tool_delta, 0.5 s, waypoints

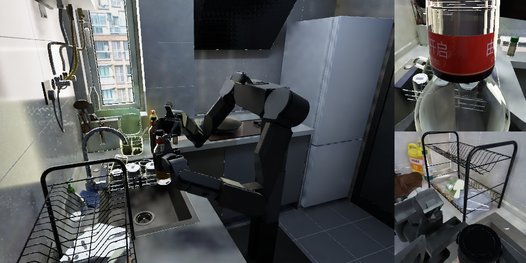R -141 346 909, -26 19 -95, -96 0 27, 62. L -155 440 916, -48 12 87, 88 -1 48, 62. Base. Camera 649, 0 34 94, 100 0 0

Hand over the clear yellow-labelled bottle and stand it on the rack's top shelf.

R466529387463499507501 L509486442509499497459 B500500500
